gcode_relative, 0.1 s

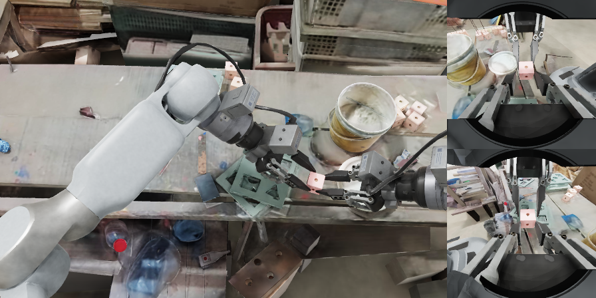R 449 -137 104, 33 77 -54, 92 -39 0, 29. L 462 -110 110, -33 -74 -58, -91 40 0, 42. Camera 107 79 860, 50 -3 -87, -7 -100 0

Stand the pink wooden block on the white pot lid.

T1 G91 G1 X-0.4 Y0.2 Z-0.7 A0.0 B0.0 C0.0 S18.6
T2 G91 G1 X0.8 Y-0.6 Z-0.2 A0.0 B0.0 C0.2 S46.0
